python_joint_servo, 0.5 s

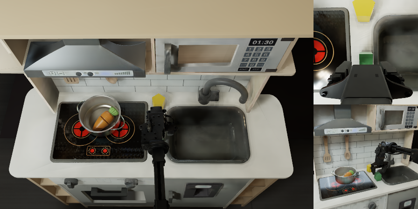R joints 0 3 6 -3 67 5, 344 -7 52, 23 -3 -97, -9 -100 1, 49. Camera 0 2 869, 46 -1 -89, -6 -100 -2
arm.servo_j([-0.001, 0.056, 0.105, -0.050, 1.175, 0.091])
arm.gripper.move(0.049)

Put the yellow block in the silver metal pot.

arm.servo_j([-0.036, 0.187, -0.168, 0.015, 1.211, -0.126])
arm.gripper.move(0.050)
